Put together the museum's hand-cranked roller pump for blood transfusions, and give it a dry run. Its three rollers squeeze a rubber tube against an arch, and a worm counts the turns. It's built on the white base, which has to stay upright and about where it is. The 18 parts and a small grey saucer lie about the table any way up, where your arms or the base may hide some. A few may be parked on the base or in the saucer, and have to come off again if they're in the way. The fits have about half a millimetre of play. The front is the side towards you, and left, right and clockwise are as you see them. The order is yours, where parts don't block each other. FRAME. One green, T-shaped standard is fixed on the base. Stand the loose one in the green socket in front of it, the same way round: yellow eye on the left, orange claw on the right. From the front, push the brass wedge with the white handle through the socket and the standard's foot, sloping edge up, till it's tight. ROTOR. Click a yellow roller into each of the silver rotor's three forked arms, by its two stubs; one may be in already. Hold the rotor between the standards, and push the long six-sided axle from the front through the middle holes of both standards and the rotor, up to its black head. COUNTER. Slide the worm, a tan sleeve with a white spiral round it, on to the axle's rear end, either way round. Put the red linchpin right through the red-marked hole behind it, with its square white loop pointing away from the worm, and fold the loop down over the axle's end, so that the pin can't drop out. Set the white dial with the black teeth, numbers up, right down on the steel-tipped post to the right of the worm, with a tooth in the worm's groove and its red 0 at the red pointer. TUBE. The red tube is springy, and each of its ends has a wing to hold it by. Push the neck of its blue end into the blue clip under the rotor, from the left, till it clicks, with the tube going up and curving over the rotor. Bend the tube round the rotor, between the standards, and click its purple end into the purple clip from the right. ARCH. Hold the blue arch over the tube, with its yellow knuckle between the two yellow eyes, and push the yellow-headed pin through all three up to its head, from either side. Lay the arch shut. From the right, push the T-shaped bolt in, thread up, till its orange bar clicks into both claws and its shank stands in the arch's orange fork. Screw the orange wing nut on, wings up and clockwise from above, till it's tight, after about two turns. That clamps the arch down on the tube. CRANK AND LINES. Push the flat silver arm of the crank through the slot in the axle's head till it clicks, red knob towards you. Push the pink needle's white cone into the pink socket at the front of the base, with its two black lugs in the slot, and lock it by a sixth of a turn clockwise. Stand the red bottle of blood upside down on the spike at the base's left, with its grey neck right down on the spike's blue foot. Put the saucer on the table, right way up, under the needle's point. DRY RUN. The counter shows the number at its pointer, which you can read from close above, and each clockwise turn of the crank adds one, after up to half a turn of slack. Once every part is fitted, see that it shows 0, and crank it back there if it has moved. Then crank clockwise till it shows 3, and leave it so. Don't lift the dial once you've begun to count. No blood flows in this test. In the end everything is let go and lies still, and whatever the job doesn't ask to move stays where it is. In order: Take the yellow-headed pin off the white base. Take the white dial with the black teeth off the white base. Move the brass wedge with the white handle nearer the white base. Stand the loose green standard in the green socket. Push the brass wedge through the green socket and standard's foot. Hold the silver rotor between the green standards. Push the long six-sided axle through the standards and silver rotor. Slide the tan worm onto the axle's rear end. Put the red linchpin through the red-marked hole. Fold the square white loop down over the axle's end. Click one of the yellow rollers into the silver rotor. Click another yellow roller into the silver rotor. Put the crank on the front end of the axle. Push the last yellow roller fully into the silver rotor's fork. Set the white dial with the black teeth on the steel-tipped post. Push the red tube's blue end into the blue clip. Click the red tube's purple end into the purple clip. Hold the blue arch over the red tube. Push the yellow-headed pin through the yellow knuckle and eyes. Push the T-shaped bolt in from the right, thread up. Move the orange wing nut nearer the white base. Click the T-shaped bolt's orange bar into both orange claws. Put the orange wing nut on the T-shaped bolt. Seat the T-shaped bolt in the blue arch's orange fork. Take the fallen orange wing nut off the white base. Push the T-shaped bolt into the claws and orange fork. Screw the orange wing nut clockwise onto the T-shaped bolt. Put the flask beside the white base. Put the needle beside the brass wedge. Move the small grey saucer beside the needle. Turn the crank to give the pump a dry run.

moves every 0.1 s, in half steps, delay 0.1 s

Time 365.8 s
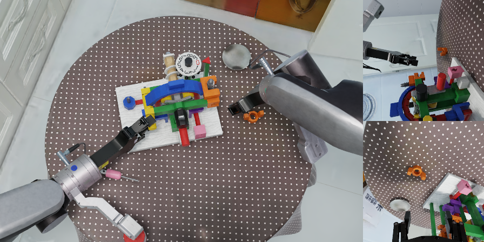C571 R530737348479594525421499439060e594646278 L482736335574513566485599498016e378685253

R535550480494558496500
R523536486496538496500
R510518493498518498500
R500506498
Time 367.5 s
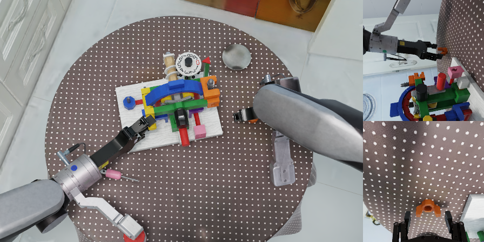C571 R537759347494596526402500480060e590657282 L482736335574513566485599498016e378685253

R496516502
R496510502498500500460
R496504500498500500460
R496500500500500500460
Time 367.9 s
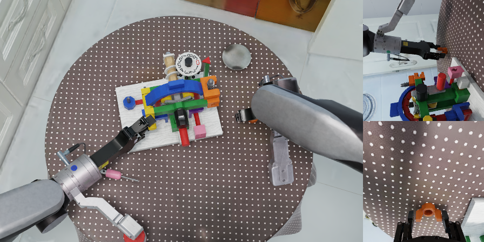C571 R537761348495596526402500480046e589658282 L482736335574513566485599498016e378685253

R498500500500500500460
R498500500500500500460
R496500498500500500460
hold
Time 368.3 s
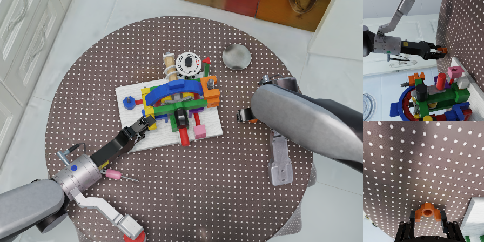C571 R537761348495596526402500481043e589658282 L482736335574513566485599498016e378685253

hold
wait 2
R498478500
R498454500
R496418506502484500490
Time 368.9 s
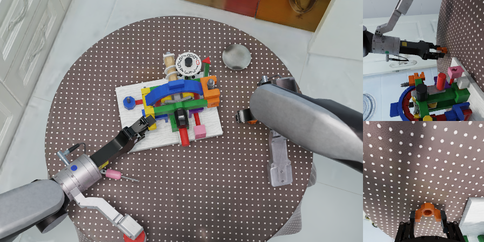C571 R536759347495597525402500481043e589657282 L482736335574513566485599498016e378685253

R493394509502468500490
R489378515502460502490
R487374515502454502490
R473384516504448500490
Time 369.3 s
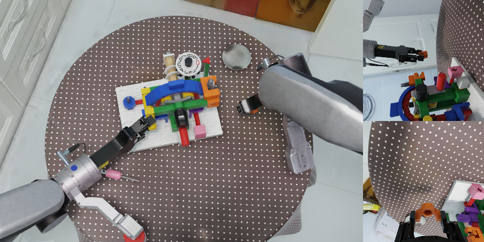C571 R534739347489597522410500457043e592647280 L482736335574513566485599498016e378685253

R457394517502446500490
R431412517500440500490
R413422520502434502490
R411442516500430500490e408420526
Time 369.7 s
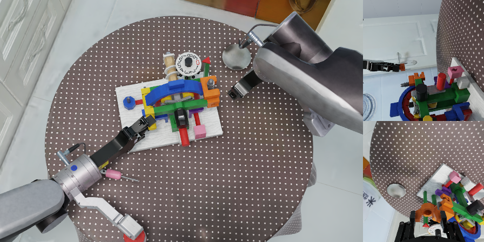C571 R524721350480597517434499425043e587639282 L482736335574513566485599498016e378685253

R419452515502428498490e397424523
R455476511504452494490e429458515
R487504509502482494490
R500518502
